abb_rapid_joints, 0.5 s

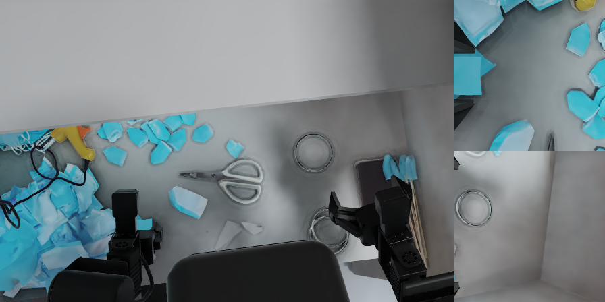R joints 58 -10 -4 -141 -5 28 4, 250 -242 164, 79 10 -60, 15 -99 4, 107. L joints 35 10 -8 -127 18 66 17, 217 192 19, 38 -3 -93, -9 -100 0, 52. Camera 152 18 1208, 18 -2 -98, -11 -99 0
T_ROB_R: MoveAbsJ [58.3,-10.0,-4.2,-141.1,-4.7,27.9,4.0], vmax, fine, tool0;
T_ROB_R: g_MoveTo 106.6;
T_ROB_L: MoveAbsJ [34.9,10.0,-7.6,-126.8,18.1,66.2,16.7], vmax, fine, tool0;
T_ROB_L: g_MoveTo 51.9;

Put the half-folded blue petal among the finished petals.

T_ROB_L: MoveAbsJ [30.2,9.2,-12.4,-130.3,21.3,71.5,22.3], vmax, fine, tool0;
T_ROB_L: g_MoveTo 52.1;
